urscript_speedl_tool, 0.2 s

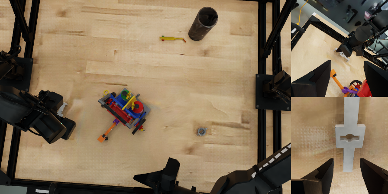R -327 727 -8, -11 97 -23, 91 1 -41, 32. L -19 530 -150, -93 25 25, 6 -59 81, 39. Camera 756, 0 99 12, 100 0 0

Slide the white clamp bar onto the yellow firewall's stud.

speedl(in_tool([-0.002, 0.002, 0.023, 0.00, 0.00, 0.00]), a=5) # right
rq_move(154) # right
speedl(in_tool([0.000, 0.000, 0.000, 0.00, 0.00, 0.00]), a=5) # left
rq_move(132) # left
